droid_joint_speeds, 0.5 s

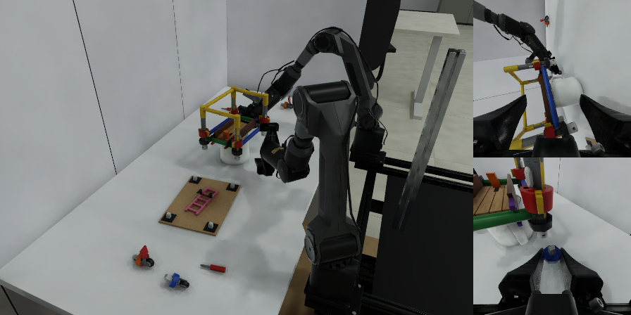R joints -6 119 -57 -87 -54 35, 420 -182 38, 45 77 -46, 87 -49 2, 28. L joints -53 102 -29 -6 -57 101, 273 -16 102, 66 -72 -22, -6 24 -97, 98. Camera -31 842 643, 34 -77 -55, -91 -41 0

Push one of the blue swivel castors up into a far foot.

[0.09, 0.01, -0.01, 0.08, 0.04, -0.01, 0.83, 0.00, 0.00, 0.00, 0.00, 0.00, 0.00, 0.00]
